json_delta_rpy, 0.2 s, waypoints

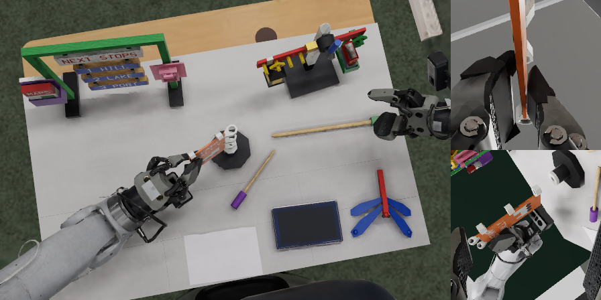R 426 -292 165, 39 79 -47, -55 -21 -81, 76. L 387 54 204, 41 -87 27, 90 43 2, 3. Camera 225 27 1186, 17 -3 -99, -17 -98 0

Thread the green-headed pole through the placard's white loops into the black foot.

{"right": {"position": {"x": 1.9, "y": -37.5, "z": -35.8}, "rotation": {"roll": -5.8, "pitch": 14.1, "yaw": -8.1}}, "left": {"position": {"x": -0.2, "y": -0.2, "z": -0.2}, "rotation": {"roll": 0.0, "pitch": 0.0, "yaw": 0.1}, "grip": 0.00}}
